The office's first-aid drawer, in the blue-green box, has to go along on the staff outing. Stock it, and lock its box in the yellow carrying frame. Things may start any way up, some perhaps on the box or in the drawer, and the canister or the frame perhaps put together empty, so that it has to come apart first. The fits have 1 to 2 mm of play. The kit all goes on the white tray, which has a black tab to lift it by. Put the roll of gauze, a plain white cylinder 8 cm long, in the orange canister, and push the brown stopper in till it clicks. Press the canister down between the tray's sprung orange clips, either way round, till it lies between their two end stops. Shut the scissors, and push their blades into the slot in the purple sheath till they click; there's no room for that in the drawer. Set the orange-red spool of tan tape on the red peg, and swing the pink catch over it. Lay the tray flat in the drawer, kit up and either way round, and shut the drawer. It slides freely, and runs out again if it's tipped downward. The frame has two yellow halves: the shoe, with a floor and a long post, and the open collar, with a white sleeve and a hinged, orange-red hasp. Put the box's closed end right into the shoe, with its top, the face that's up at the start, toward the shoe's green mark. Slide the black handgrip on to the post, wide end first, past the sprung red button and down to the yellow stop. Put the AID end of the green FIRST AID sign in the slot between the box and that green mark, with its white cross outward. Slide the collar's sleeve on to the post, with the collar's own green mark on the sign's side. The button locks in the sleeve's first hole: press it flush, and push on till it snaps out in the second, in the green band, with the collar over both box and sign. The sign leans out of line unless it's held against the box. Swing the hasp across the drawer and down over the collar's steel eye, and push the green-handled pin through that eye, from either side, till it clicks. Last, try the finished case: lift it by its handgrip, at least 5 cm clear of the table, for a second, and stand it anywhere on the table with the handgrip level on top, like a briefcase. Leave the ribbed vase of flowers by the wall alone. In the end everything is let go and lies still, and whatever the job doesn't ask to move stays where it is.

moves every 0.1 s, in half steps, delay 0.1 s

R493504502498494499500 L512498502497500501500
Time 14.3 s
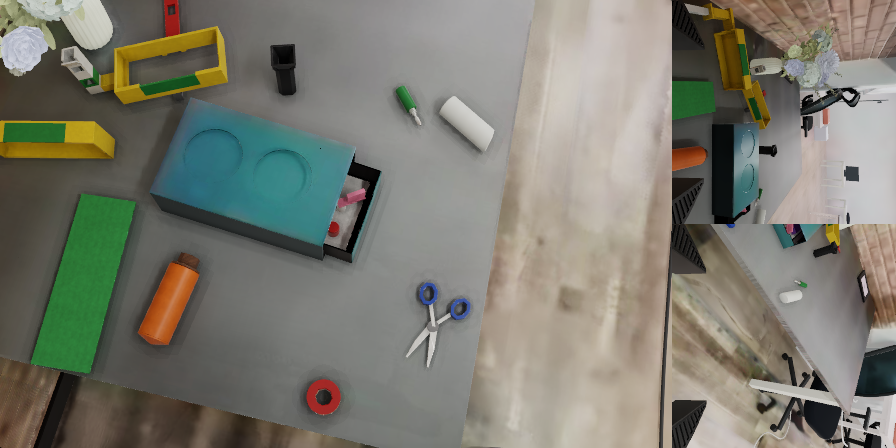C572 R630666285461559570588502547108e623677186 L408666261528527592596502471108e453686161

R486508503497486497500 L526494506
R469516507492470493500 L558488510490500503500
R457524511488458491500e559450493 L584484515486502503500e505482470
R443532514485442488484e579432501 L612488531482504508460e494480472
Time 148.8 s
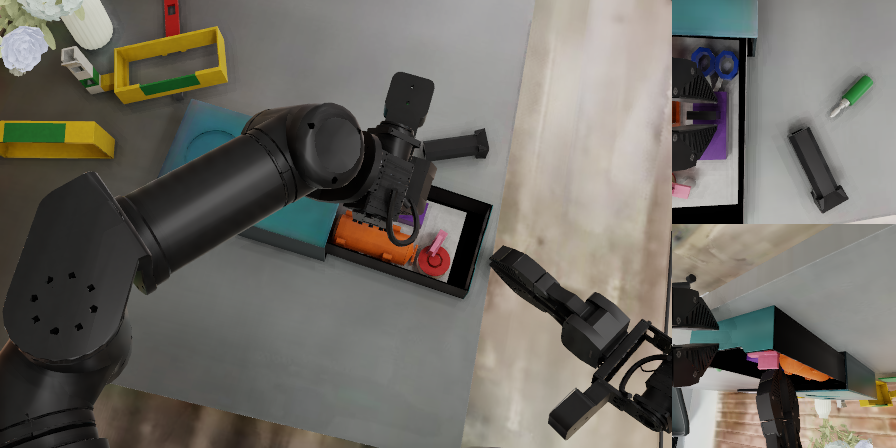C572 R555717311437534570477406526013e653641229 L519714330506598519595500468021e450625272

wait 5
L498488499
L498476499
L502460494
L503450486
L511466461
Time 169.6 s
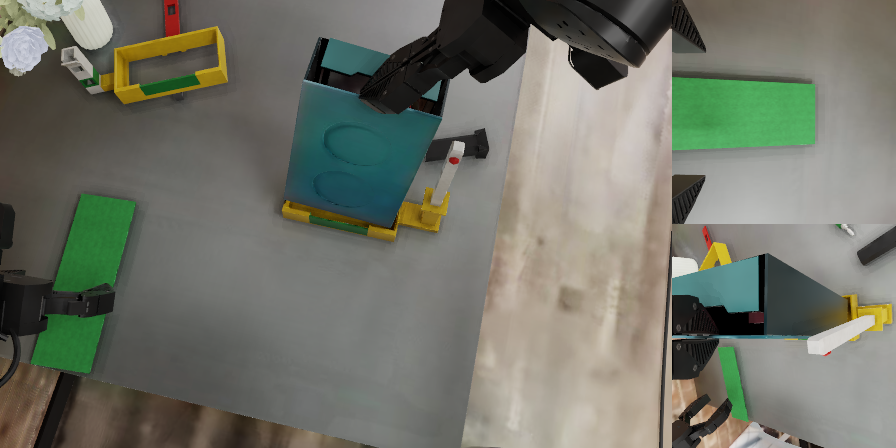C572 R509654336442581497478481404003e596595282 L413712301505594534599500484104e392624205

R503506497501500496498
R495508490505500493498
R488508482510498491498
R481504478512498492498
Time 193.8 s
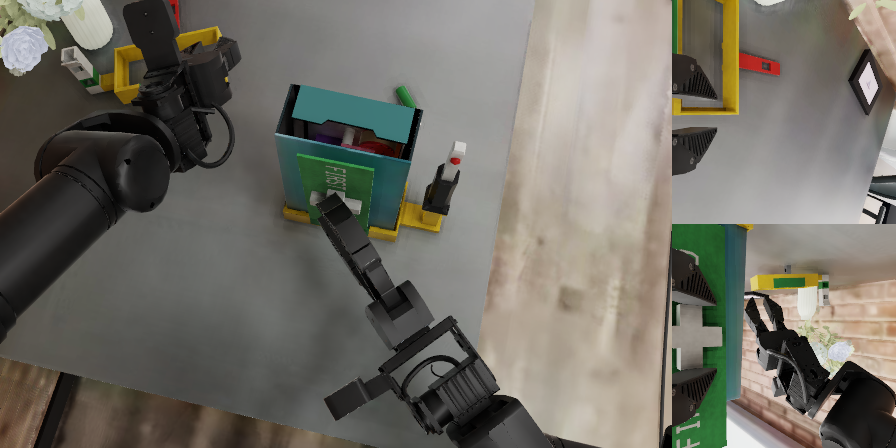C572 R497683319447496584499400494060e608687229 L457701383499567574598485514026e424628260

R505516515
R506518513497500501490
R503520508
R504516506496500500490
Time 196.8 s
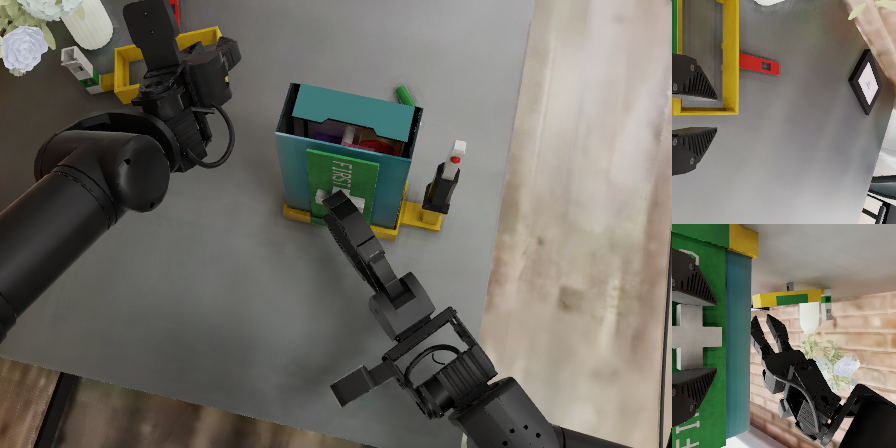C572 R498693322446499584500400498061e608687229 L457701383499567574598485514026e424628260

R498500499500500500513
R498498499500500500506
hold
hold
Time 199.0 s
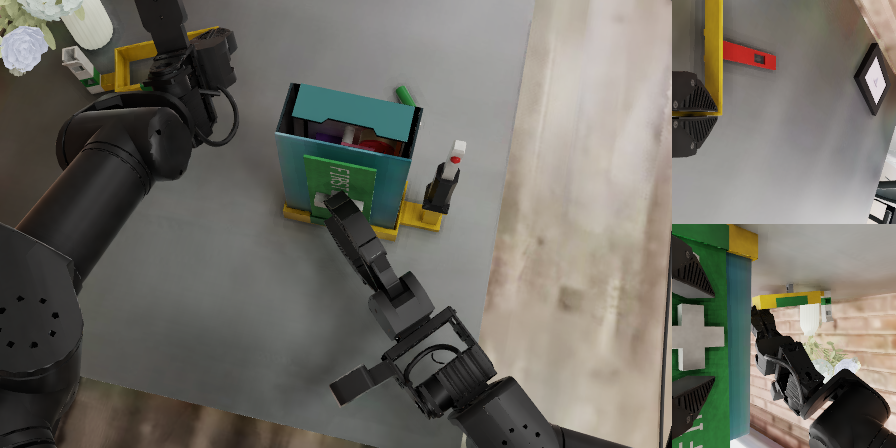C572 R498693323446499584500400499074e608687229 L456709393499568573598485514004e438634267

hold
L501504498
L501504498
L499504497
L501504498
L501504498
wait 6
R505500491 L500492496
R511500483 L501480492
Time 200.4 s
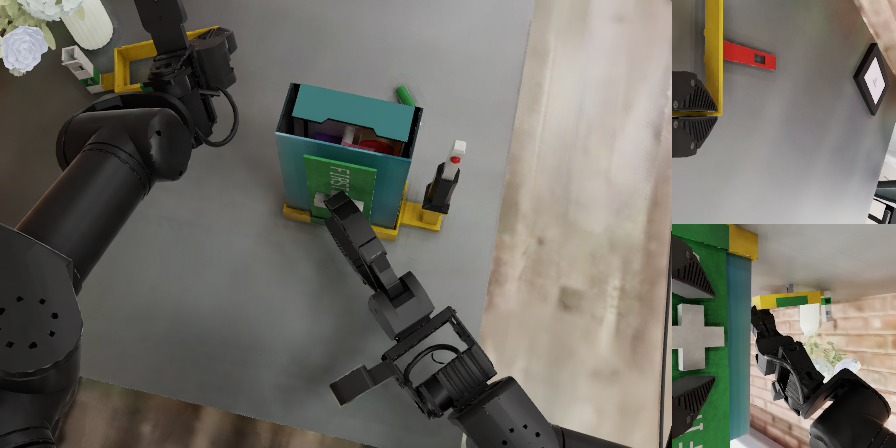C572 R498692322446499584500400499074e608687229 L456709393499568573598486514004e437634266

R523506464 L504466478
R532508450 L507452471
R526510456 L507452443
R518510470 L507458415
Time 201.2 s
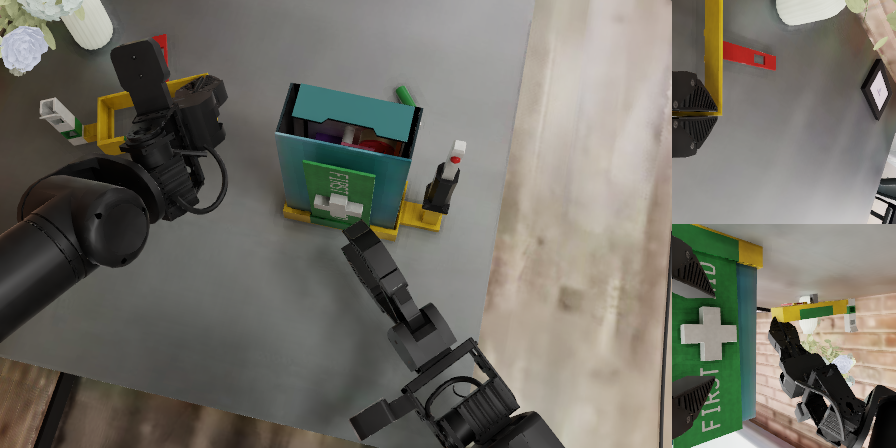C572 R503692313446499584500400499074e614686223 L456699365502569573597482514004e411627247

R503504499 L518410404510520446497
R503504499 L523394402512526432497
R503504499 L512390404512524430497
R503504499 L513388404512524430497
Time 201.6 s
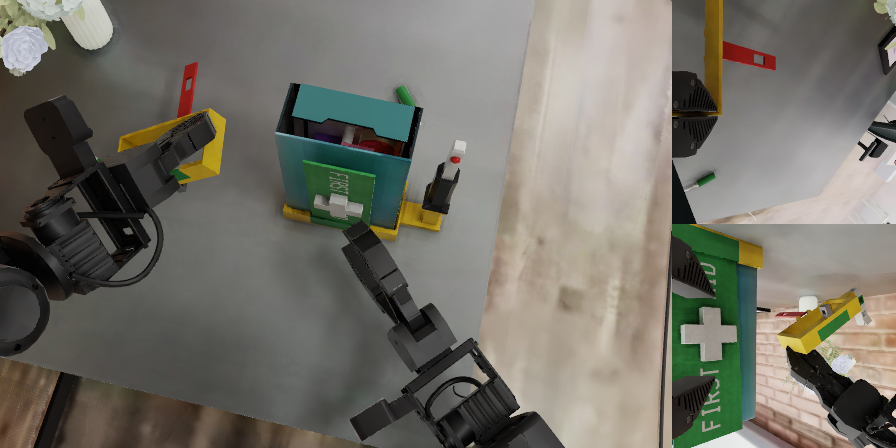C572 R503692313446499584500400499074e614686223 L460682344541555573582443497004e396626222

R503504499 L512392404510524429497
R503504499 L510394403511524427497
R503504499 L508398402510524429497
L509404400510526429497
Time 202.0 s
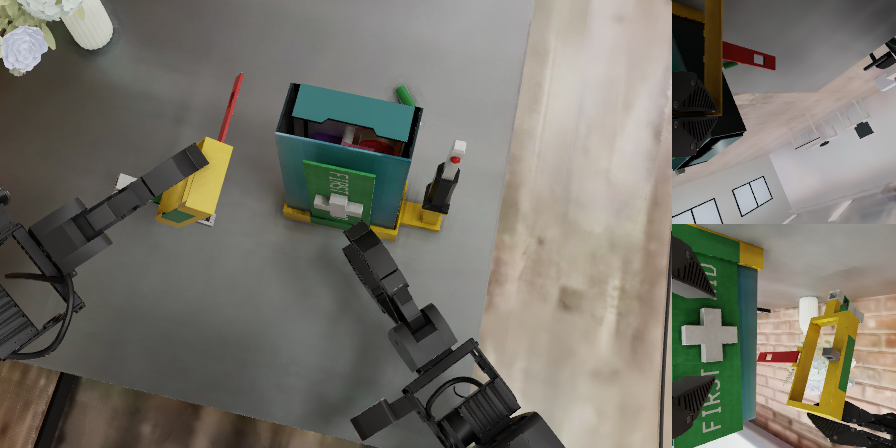C572 R504693313446499584500400499074e614686223 L463662325572522566544412481004e392626204

L508406402510526429497
L505410403508524430497
L507422417506522440497
L509432428505520448497
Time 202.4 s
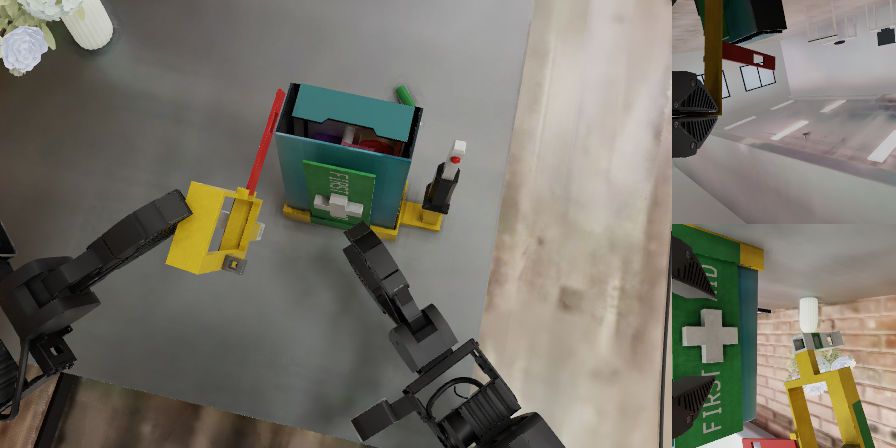C572 R504693313446499584500400499074e615686223 L465640302582470548483406470004e392627197

L505452453505512465497
L505472470504508480497
L501484486502504490497
L501492496
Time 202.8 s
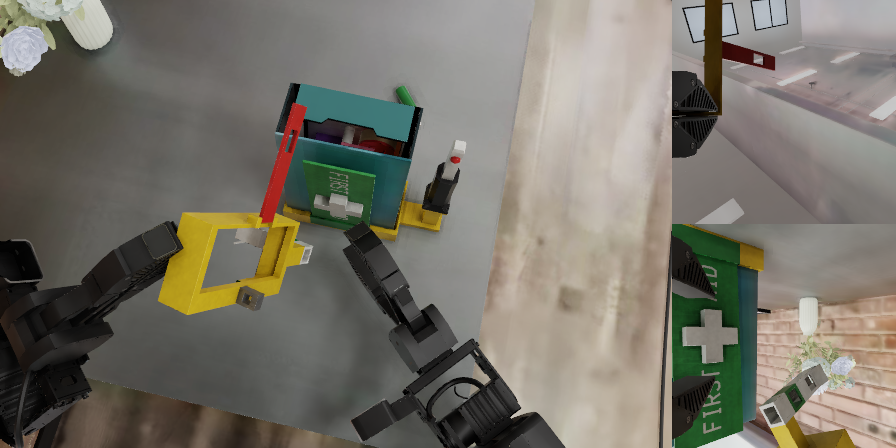C572 R504693313446499584500400499074e615686223 L466632293577451540461413470004e392628196

L500496500
L500496500
L500496500
L500494500
L500494500
L500496500
L500496500
L500496500
L500496500
L500496500
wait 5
R496498499496496505500
R494496498490492509500
R490486494480484518500
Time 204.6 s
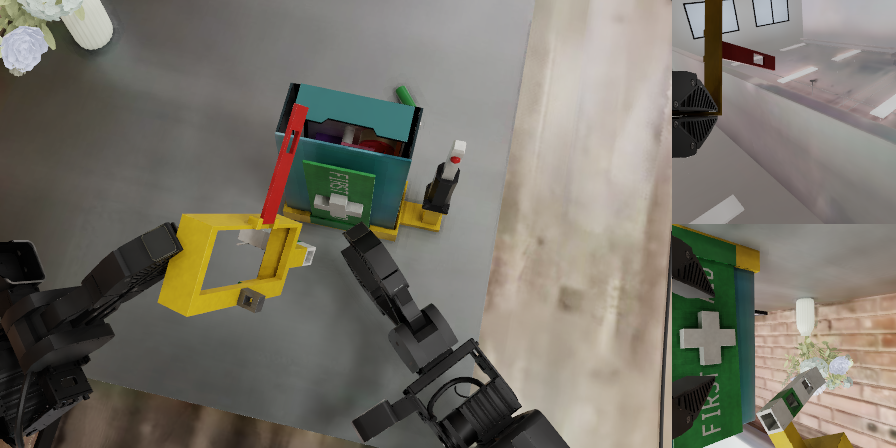C572 R503693313445500583502400502074e616685223 L466631292577450540460413470004e392628196

R485478490473476526500
R482468491467468535474
R478464489461462541474
R481458493458462542480
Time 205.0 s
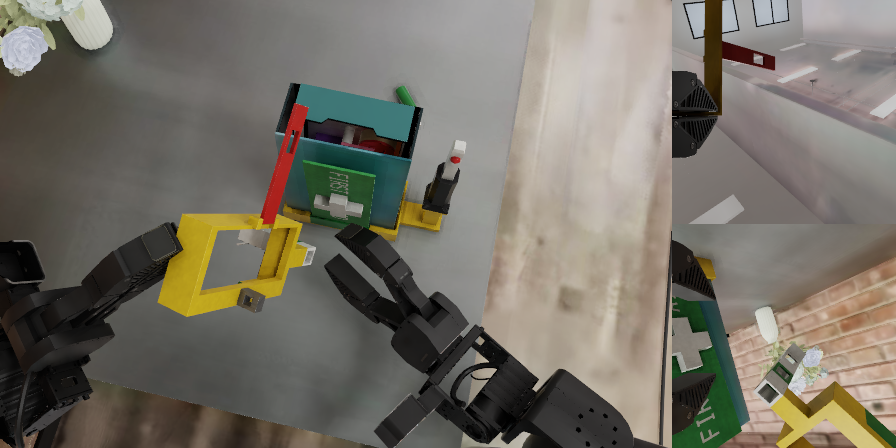C572 R498691309427505568521407530063e622681226 L466631292577450540460413470004e392628196

R481460495457462544492
R481468495458462542500
R480472496457462539500
R480476496463466535500e463518518
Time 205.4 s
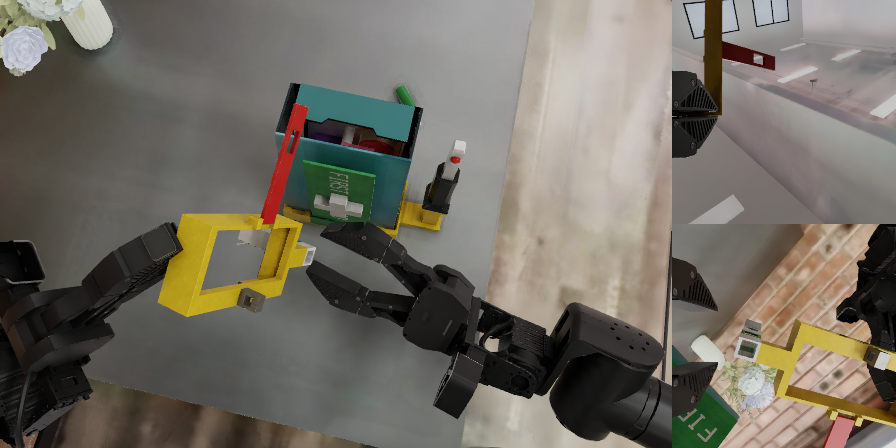C572 R494684305411499546533429562049e626677232 L466631292577450540460413470004e392628196

R482478497471472532500e457524511
R487488499479484522500
R489492500487490512500
R491496496494494504500
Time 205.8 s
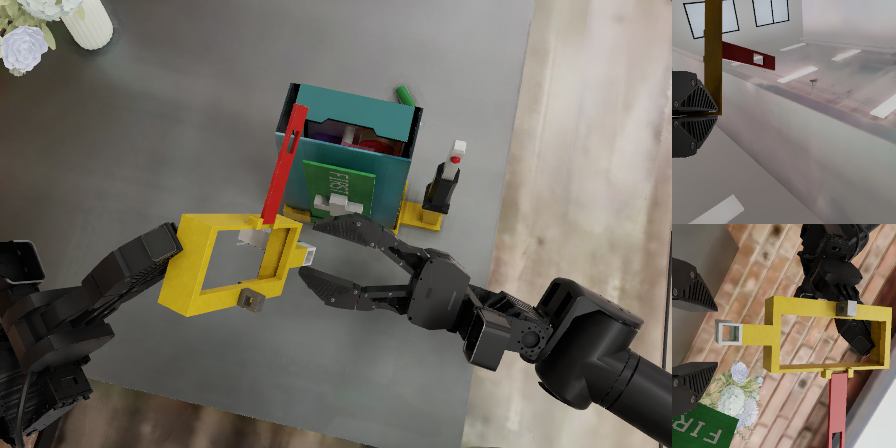C572 R491680304405486528531455584049e619680235 L466631292577450540460413470004e392628196

R494498500
R496498499
R496496499
R496498499
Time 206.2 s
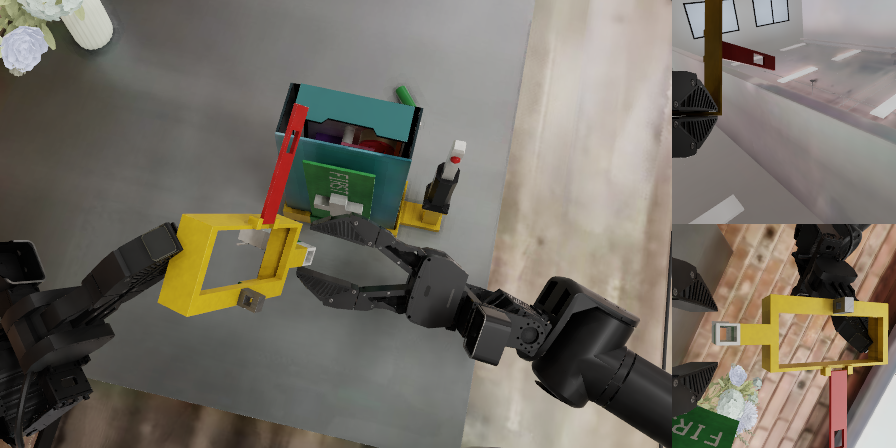C572 R490680304405486527530456585049e618681235 L466631292577450540460413470004e392628196

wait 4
R485496501
R473496503499498502500
R459492506
R451492511
R456490509
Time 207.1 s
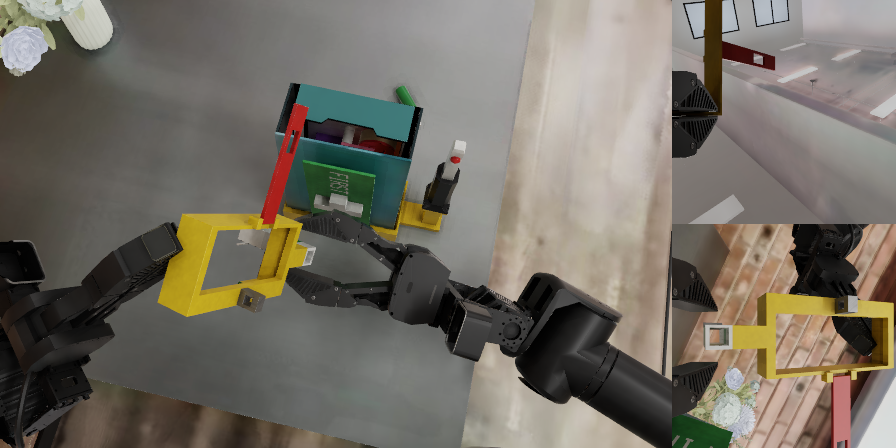C572 R484679305405485526530457585049e614682237 L466631292577450540460413470004e392628196

R467492509
R483498506500498500461
R495500502500498500461e489506496
R502500501500500500469e495506492
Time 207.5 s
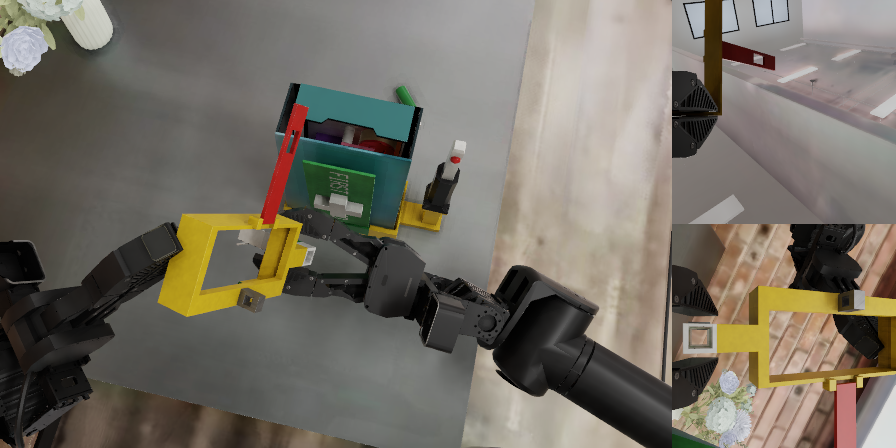C572 R478677306404485525529456585031e608683239 L466631292577450540459413470004e392628196

R502500501499502502487
R500502500500500500489
R500502500500500500489
R500502500500500500489
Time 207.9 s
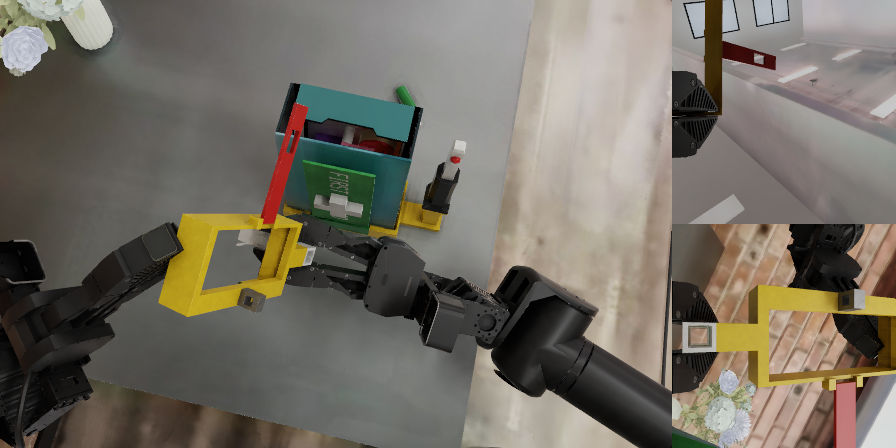C572 R478677306405485526530457585021e608684239 L466631292577450540459414470004e392628196

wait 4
L500500500500500500523
L500500500500500500523
L500500500500500500519
L500502500500500500507
hold
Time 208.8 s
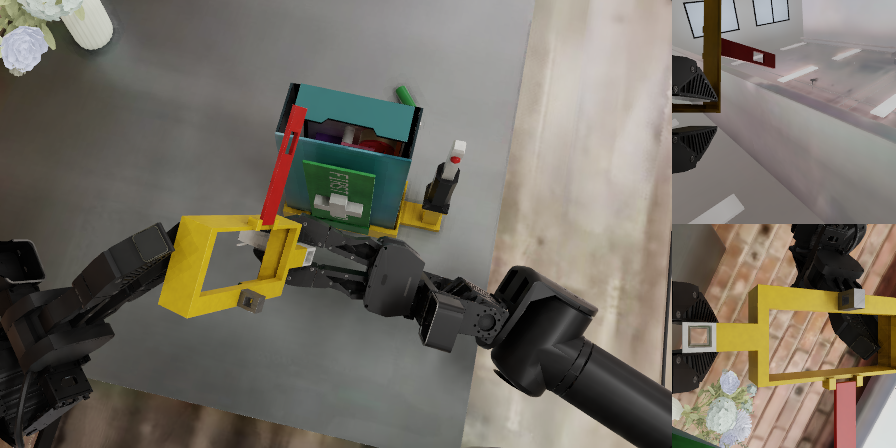C572 R478678306404485525529456585021e608684239 L466631292577450540459414470024e392628196

hold
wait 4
R506488502499500497490
R511476504496502494490
R524448509492502488490
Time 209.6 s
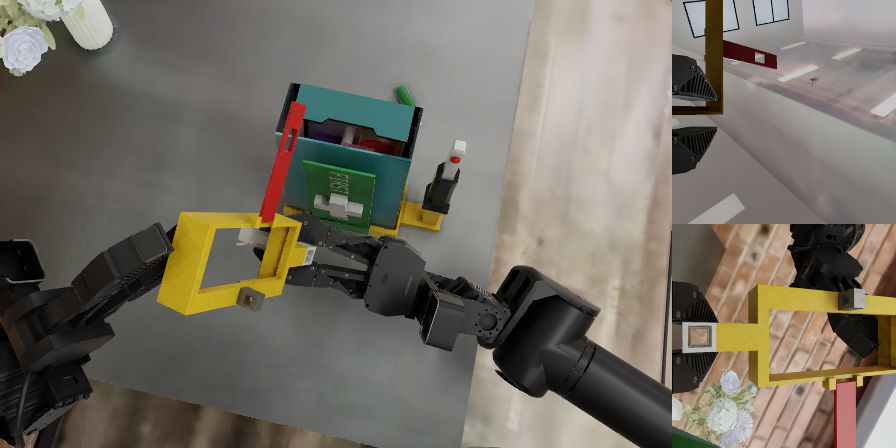C572 R478677306404486526529457586021e608684239 L466631292577450540459414470025e392628196

R532424510489502483490
R549392517487504473490
R560368523484506470490e545446550 L503504499
R538390513498502484487e519468535 L505506498
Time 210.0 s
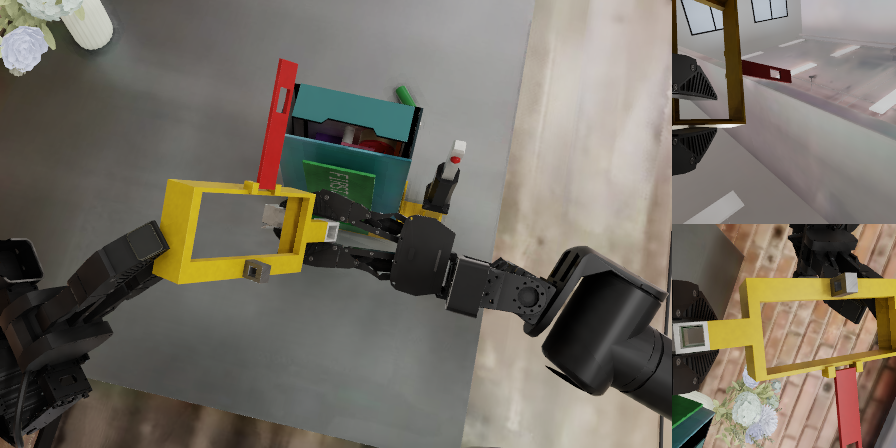C572 R487666310405509529525466591024e620676243 L466630293576449540458415469027e392628196

R539398515496502483486 L505510498
R532434506488500480484 L507512498
R547400527494506476484 L507512498
R535432514490502481482 L507512498
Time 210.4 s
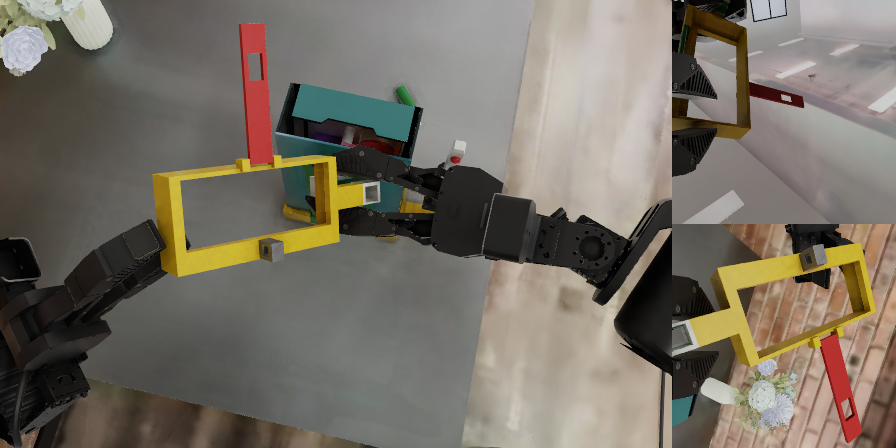C572 R496653313409529529521472594028e622666254 L465630293576449540459414469028e392628196

R562412533488506470482 L505506498
R591426537470508450482 L505506498
R614420559470512439490e477284615
R614438559468514438487e514240563
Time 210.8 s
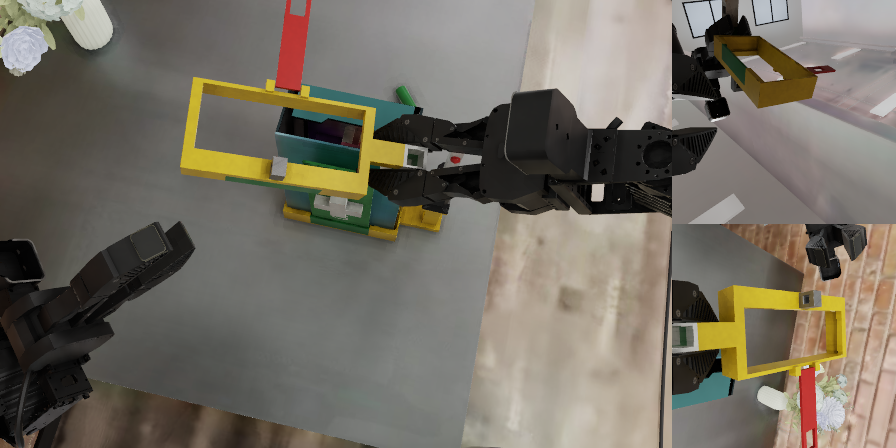C572 R507646316420555524517483597022e617651270 L466631293577450540459414470027e392628196

R608504555469514441489
R609548557470516443489e503348499
R570562536482510463489
R534552522496506483490
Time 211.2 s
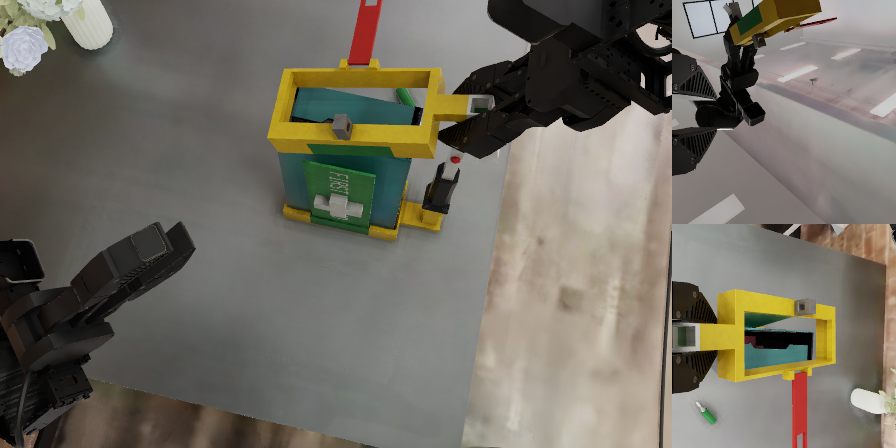C572 R529647325453587510520500598021e618611278 L466631293577450540459414470027e392628196

R514536508
R509528504
R506518502e508490495
R506510502e507484494
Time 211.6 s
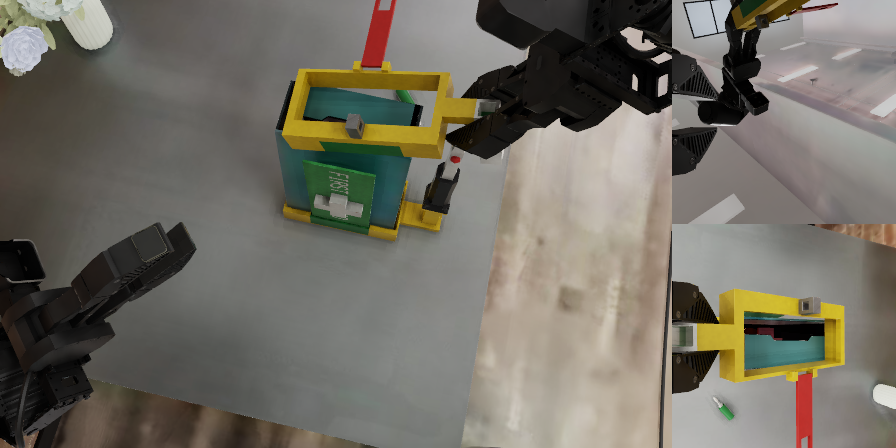C572 R531653327456589510521500598021e618610278 L466631292577450540459414470027e392628196

R510502506
R509502504
R507502503
R507502503
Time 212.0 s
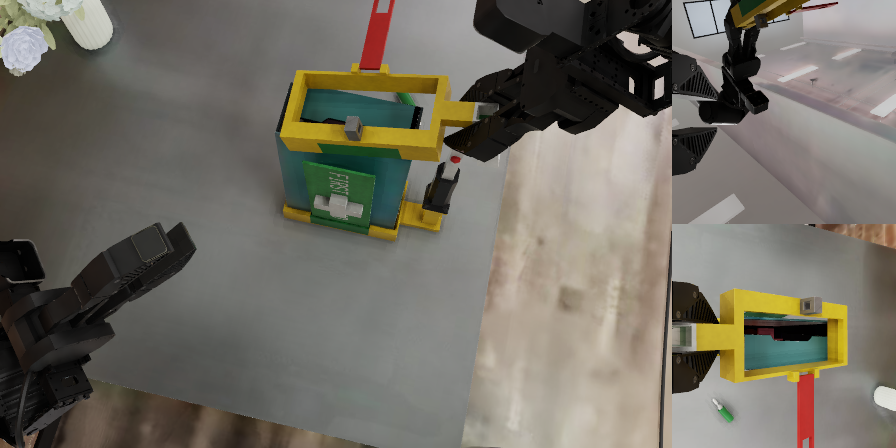C572 R531654327456589509521500598021e619608278 L466631292577450540459414470027e392628196

R507502505
R507502505
R507502505
R507502505
R507502505
R506502502
R504502501
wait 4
L491506495
L480512490
L465532486497498501500
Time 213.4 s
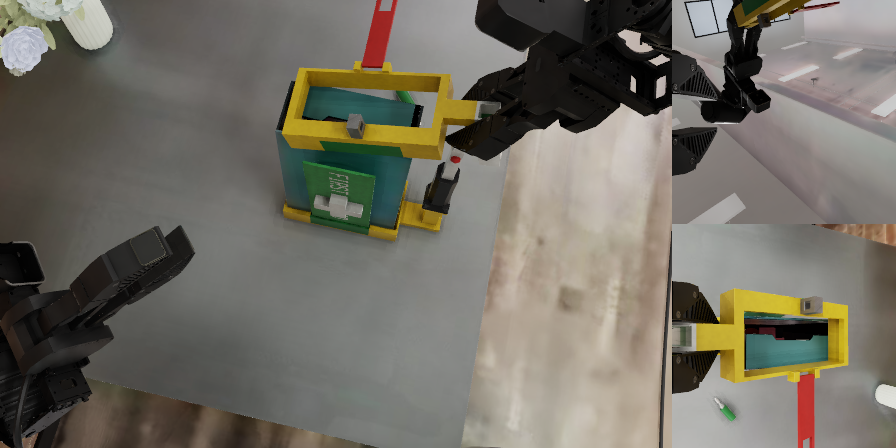C572 R532654327457590510522500598021e619608277 L466631291577450539459414470027e392628196

L453546482497496503500
L505574510487494516500
L561592543477490527500
L588594549474492528474
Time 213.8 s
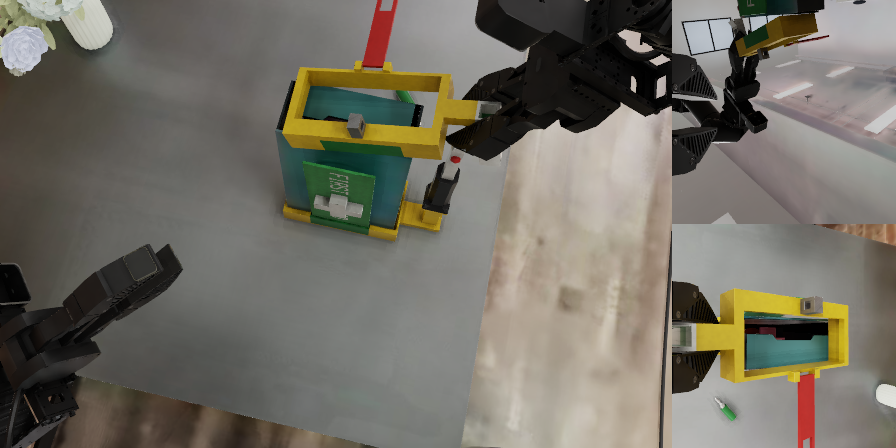C572 R532654327457590510522500598021e619608277 L464644292579460546468409475027e392628195

L593596549474492528474
L593594549476492529483
L593592547476494529500
L590584545477494525500
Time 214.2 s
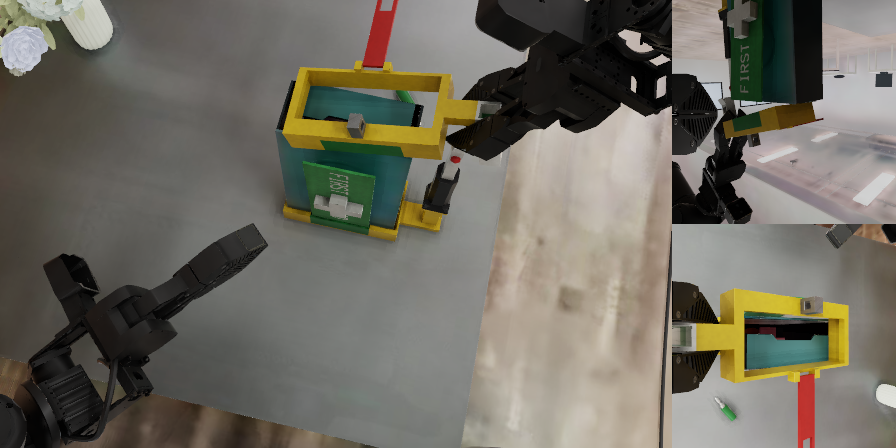C572 R532654327457590510522500598021e619608277 L482665304582489557492401492000e393630204

L588578545478494524500
L571552538486496514500
L557526531495498507500
L533512521
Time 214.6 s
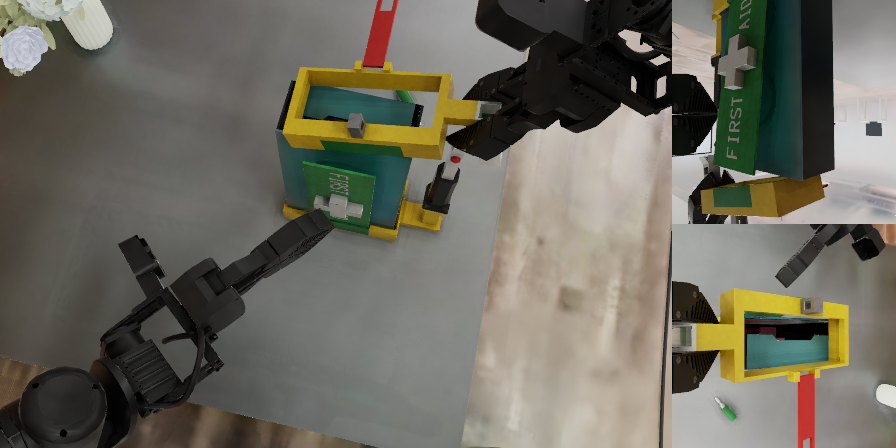C572 R532654327457590510522500598021e619608277 L498678313579508560506400505000e395633218

L520502514
L507500509
L500498504
L496498505
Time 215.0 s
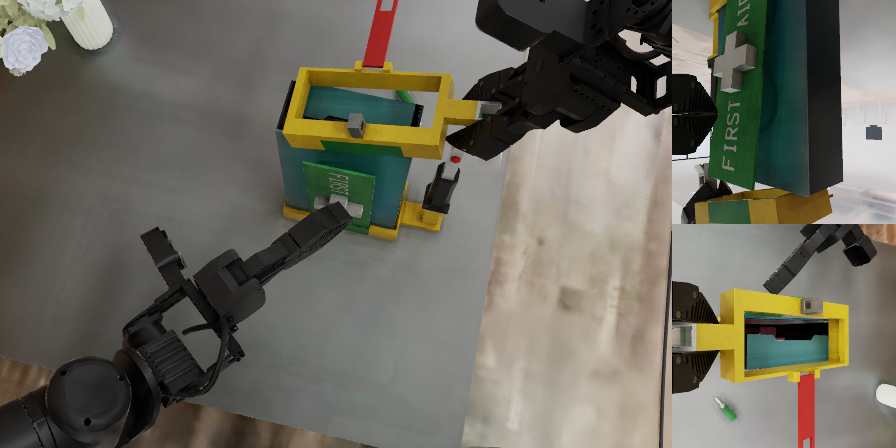C572 R532654327457590510522500598021e619608277 L502679315579509560507400505000e397634223

L498498506
L499498504
L499498504
L499500504
L499498504
L499498504
L499498504
L499498504
L499498504
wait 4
R495494502500500506490 L501500509
R490488505501500513490 L503500514
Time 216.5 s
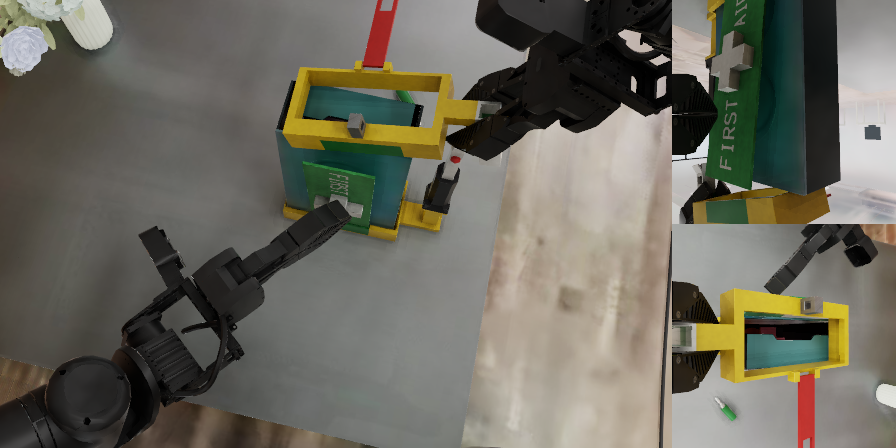C572 R532654327456589510522500598021e619609277 L502679316579509560507400505000e397634224

R482482508505500521490 L504500517
R476478508507500526490e536512480 L504500519
R476484506507500526490e537512478 L503498520
R483490511507500522490 L505498521
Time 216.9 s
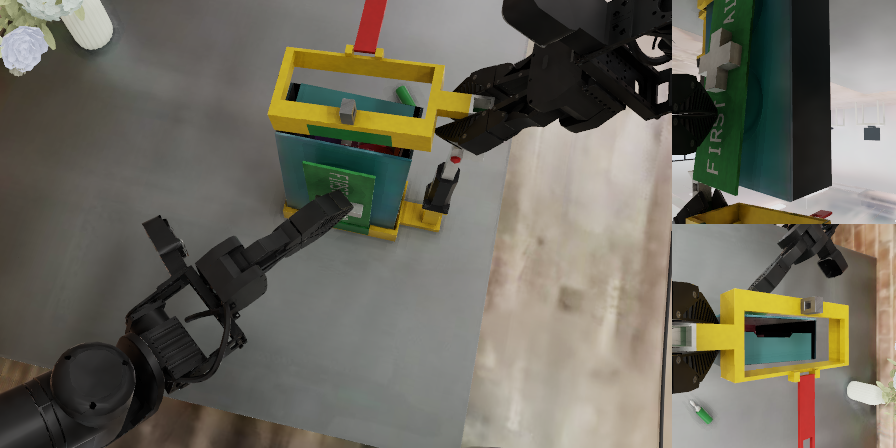C572 R528651329443582512522501597021e624612275 L503680319579509561507400506000e398634227

R485494505504498517490 L504498519
R489494500502498511490 L504498517
R494492500502500505490 L503498510
R494492500
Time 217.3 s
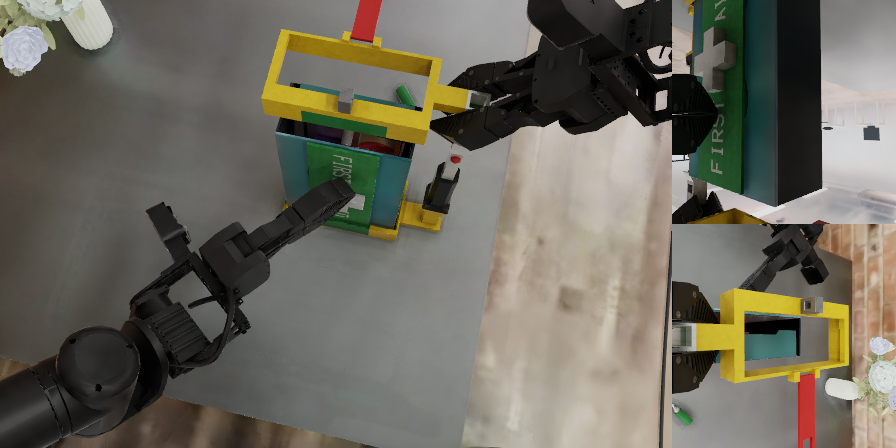C572 R526651330436576514522501597021e628615272 L503680323579509561507400505000e400635229

R494492498
R494492498
R494492498
R494492498
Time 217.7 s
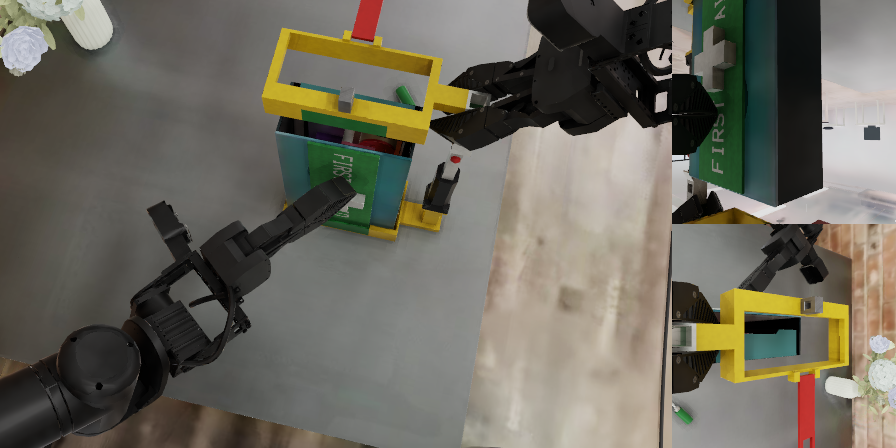C572 R526651330436576514523501597021e629615272 L503680323579509560507400505000e400635230

R494492498
R496494500
R496494500
R496494500
R496494500
R496494500
R496494500
R496496500
hold
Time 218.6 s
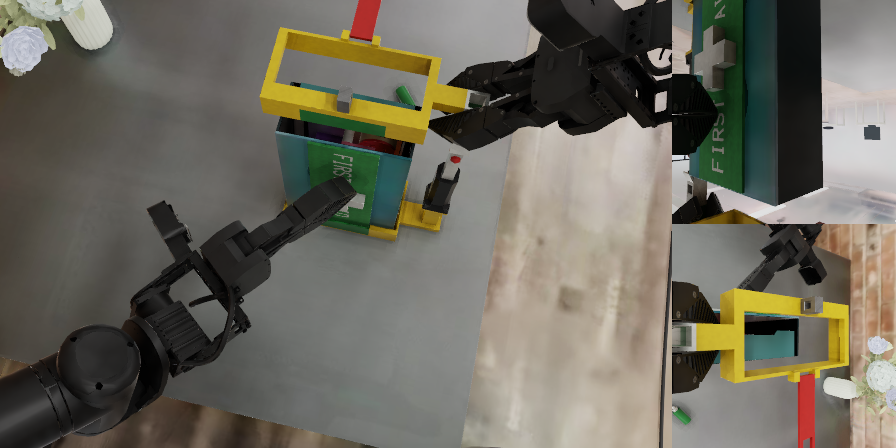C572 R526651330436575514522500597021e629615272 L503679323579509560507400505000e400635230

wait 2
R501506498
R501514498501500503490
R503520497
R503524497500502500490
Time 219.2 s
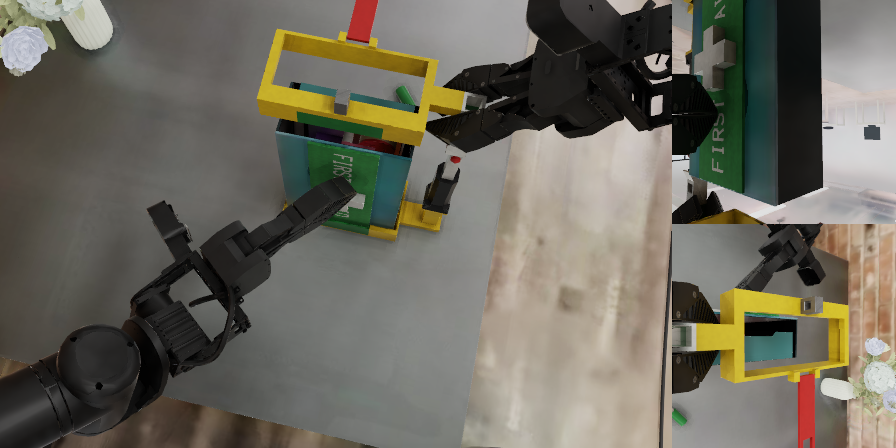C572 R525652329434574515522500598021e629616271 L503679323579509560507400505000e400635230

R503524497
R506530496
R506534496
R507536494
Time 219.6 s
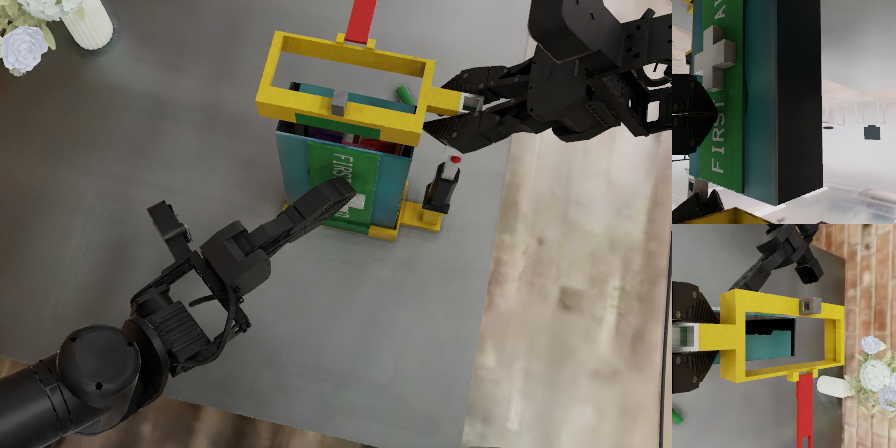C572 R525652330433573516522498597021e630618271 L503679323579509560507400505000e400635230

R508532495495502496490
R510530495495502496490
R505512498
R505506498
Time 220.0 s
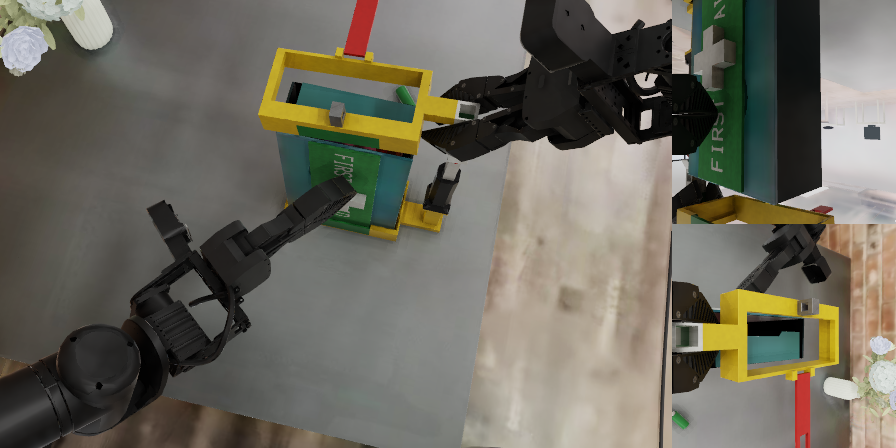C572 R525656329434574515523500597021e630619271 L503679323579509560507400505000e400635230

R505506498
R504506500
R504506500
R505506498
R505506498
R504506500
R504506500
R504506500
R505506498
R505506498
R504506500
R504506500
R504504500
R504504500
R504504500
R504504500
R504504500
R504504500
R503504499
R503504499
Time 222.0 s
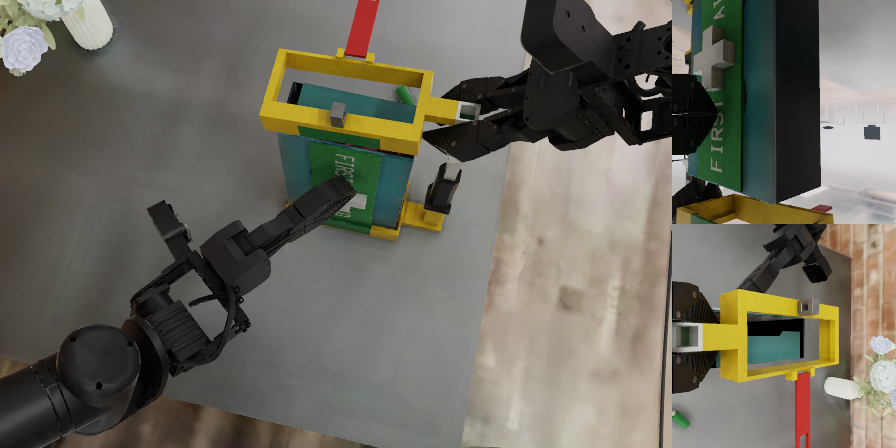C572 R525656329434574516523500597021e631619270 L503679323579509560507400505000e400635230

R501510498
R500516500
R500522500
R500526500
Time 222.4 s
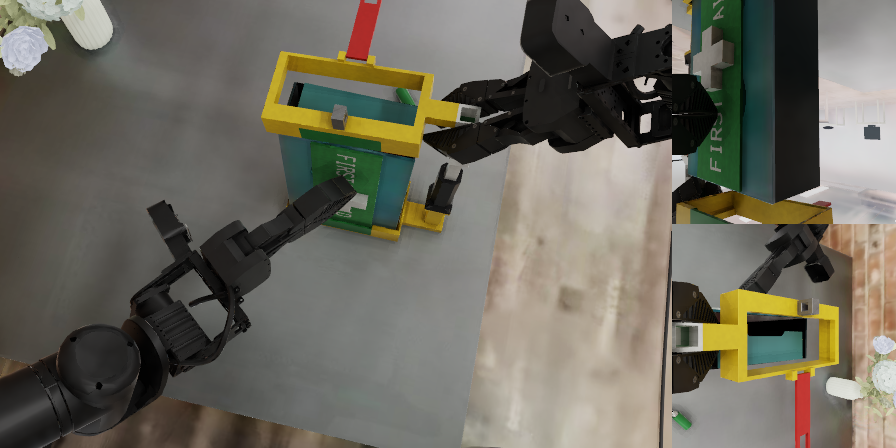C572 R526658329434574516523500597021e631620270 L503679323579509560507400505000e400635230

R499532497
R500538496
R501544496
R504548495
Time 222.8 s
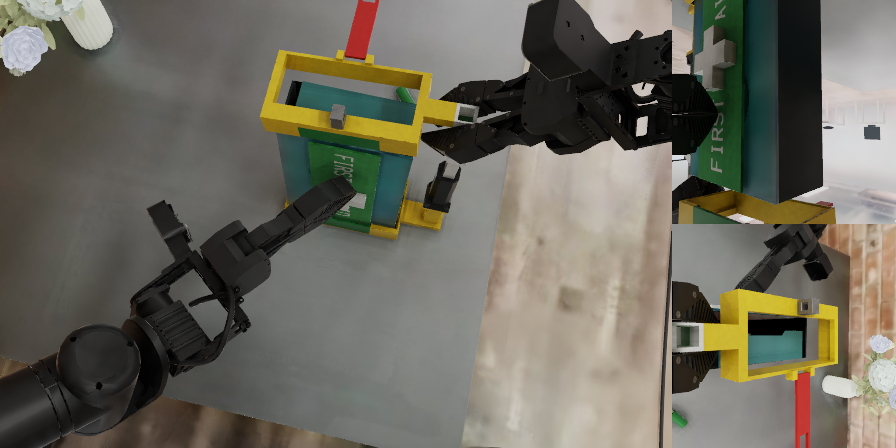C572 R525659330433573517523499597021e632621269 L503679323579509560507400505000e400635230

R500500500500500500490
R500500500
R500492500
R497490501
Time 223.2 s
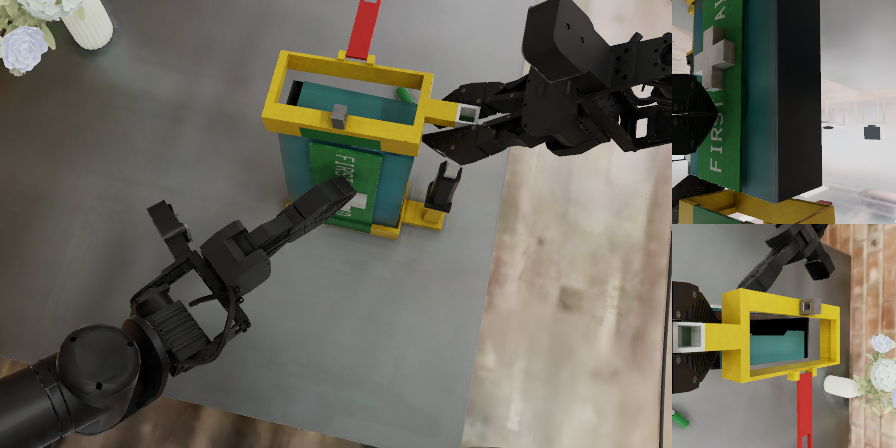C572 R526659330433573517523499597021e632621269 L503679323579509560507400505000e400635230

R497492501
R495492502
R495492502
R496492500
R496492500
R496492500504500501518
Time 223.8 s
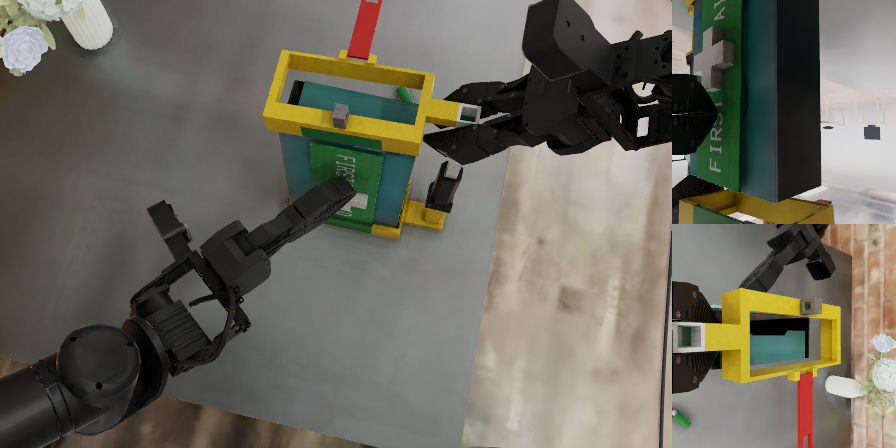C572 R526659330434573516523499597021e632621269 L503679323579509560507400505000e400635230

R496492500504500501518
R496494500502498501515
R496496500499498502507
R494496500
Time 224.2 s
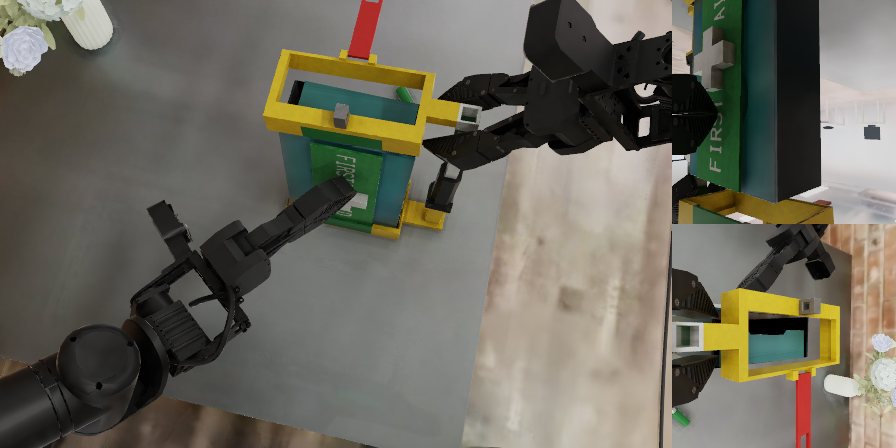C572 R526659330434573517523499597037e632621269 L503679323579509560507400505000e400635230

R494496500
R494496500
R494498500
R497498497500500494500
R501500496498500489500
R501496496497498480500
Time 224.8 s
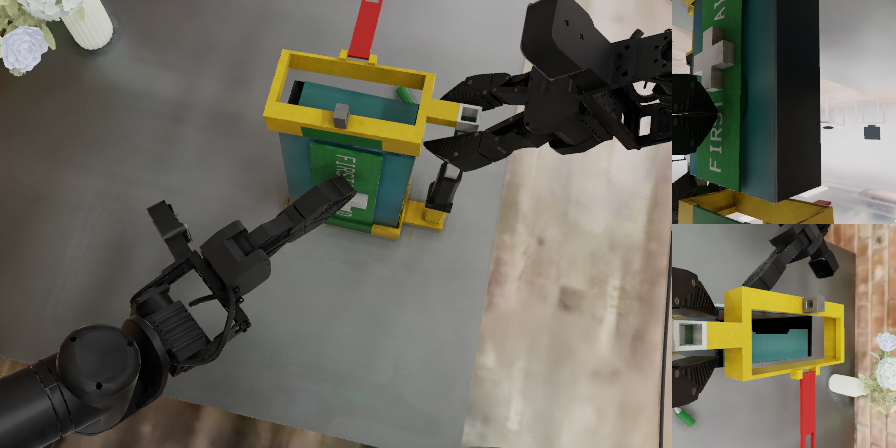C572 R527659330436575516524499597038e630619270 L503679323579509560507400505000e400635230

R505498498494498472500
R503494497494498472500
R505496498496498473500
R505498498494498470500
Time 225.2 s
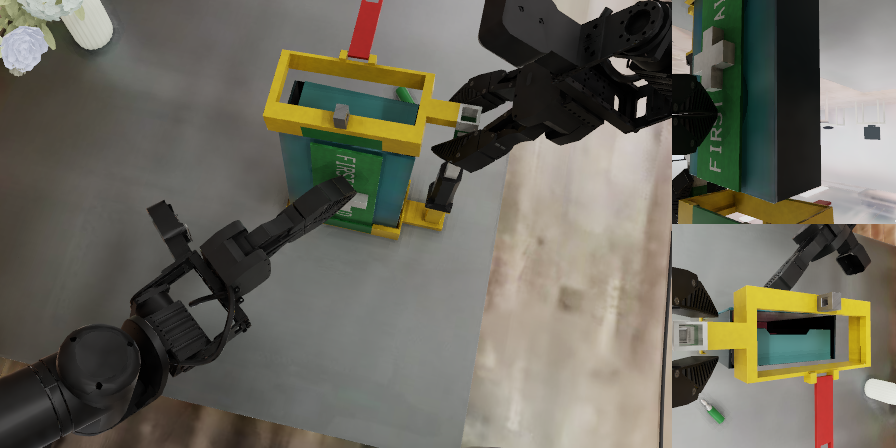C572 R530661329452587512523500597038e621612276 L503679323579509560507400505000e400635230

R506500496494498470500
R507498498494498470500e442428512
R510500497495500468500e438422506
R509496504497500473500
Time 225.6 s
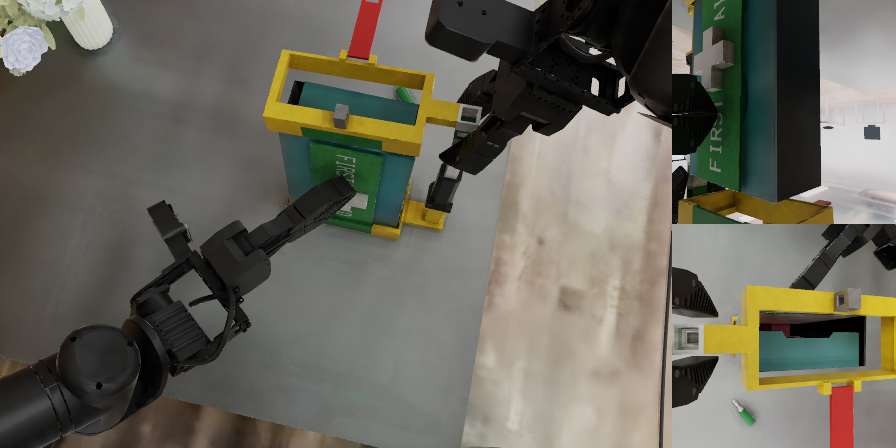C572 R532662328472596506523500597038e611602280 L503679323579509560507400505000e400635230

R504498501498498482500
R501498503501500492500
hold
R496498500e497488497
